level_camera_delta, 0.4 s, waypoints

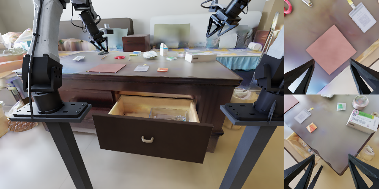R 333 34 661, -30 83 47, 85 1 52, 83. L -234 105 808, 29 93 20, 59 -1 -81, 89. Camera 225, -1 46 89, 100 3 0

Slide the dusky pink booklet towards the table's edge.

R500500500500500500501 L565542548498498483501
